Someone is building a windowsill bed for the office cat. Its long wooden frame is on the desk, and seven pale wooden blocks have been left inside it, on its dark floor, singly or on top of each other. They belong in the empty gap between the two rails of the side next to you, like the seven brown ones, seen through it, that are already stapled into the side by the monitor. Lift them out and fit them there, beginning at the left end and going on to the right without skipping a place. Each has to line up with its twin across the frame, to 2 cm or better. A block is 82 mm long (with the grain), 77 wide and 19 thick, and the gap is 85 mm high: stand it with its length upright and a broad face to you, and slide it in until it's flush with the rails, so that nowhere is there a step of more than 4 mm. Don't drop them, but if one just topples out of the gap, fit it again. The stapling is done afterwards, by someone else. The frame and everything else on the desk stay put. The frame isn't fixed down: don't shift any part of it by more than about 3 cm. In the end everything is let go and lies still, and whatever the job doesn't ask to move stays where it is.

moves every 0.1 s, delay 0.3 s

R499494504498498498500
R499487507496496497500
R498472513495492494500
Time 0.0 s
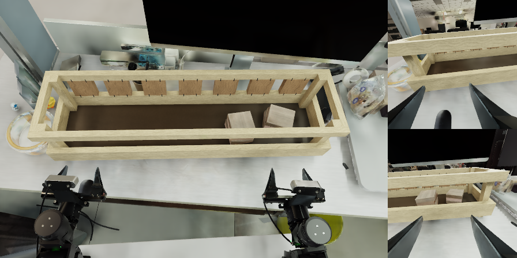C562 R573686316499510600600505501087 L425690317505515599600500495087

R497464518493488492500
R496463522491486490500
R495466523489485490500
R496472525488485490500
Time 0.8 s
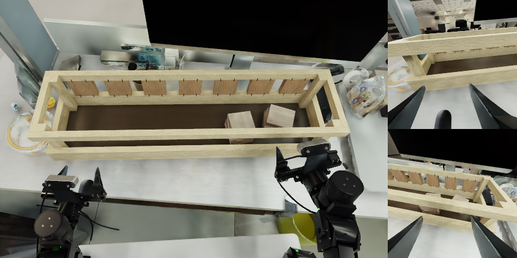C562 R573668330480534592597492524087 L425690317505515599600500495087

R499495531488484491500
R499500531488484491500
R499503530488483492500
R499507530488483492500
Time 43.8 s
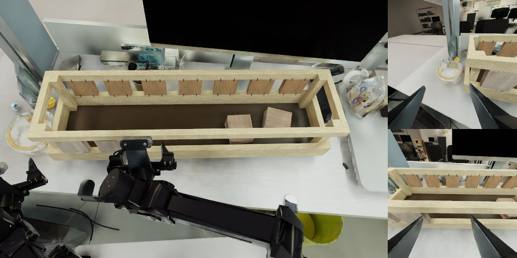C562 R472670328495539592600498507087 L384678315470525592595500531086

R535493512485499498500
R535495513485499498500
R535496514485499498500
R534499515485498498500
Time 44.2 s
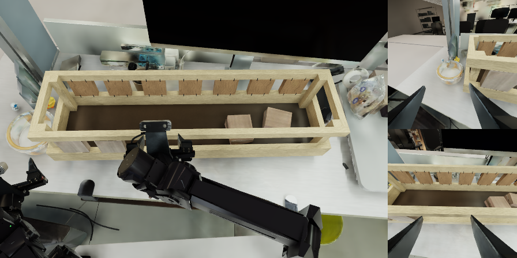C562 R484665332494554584600499507087 L384678315470525592595500531086

R534501515485498498500
R534504515485498498500
R533505515485497498500
R533507515485497497500
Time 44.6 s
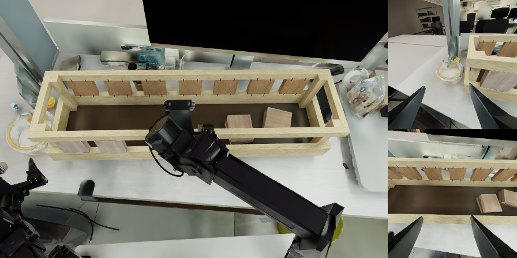C562 R498664338495569572600500507087 L384678315470525592595500531086

R532512514484497497500
R532517512484497497500
R531517511484497497500
R530518511484497497500
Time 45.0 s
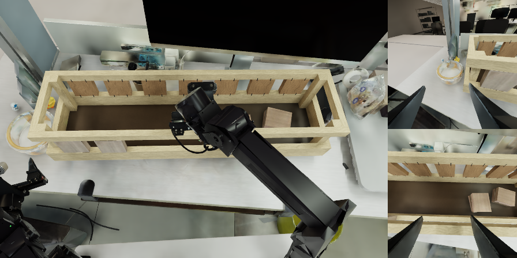C562 R511665345495581558600501508087 L384678315470525592595500531086

R531521509484497498500
R532522508484496498500
R531522506484496498500
R529524505484496497500
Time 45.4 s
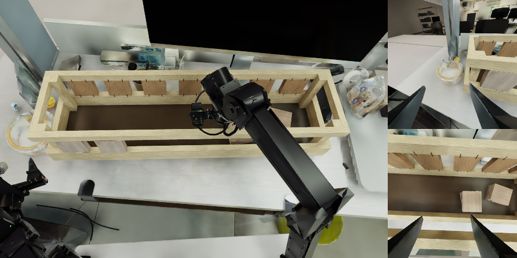C562 R525672351496592539600500510087 L384678315470525592595500531086

R527524503485496498500
R517516500490497499500
R514513498491497499500
R512513498491497499500
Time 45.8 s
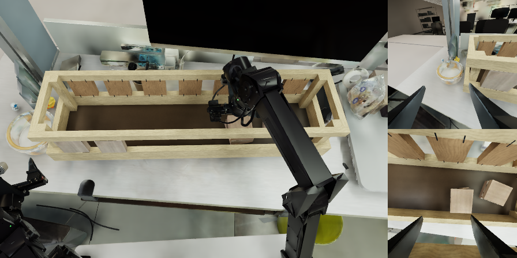C562 R537680355497598522599501513087 L384678315470525592595500531086

R513516498491498499500
R513514498492498498500
R509510498493498499500
R505506497495499500500
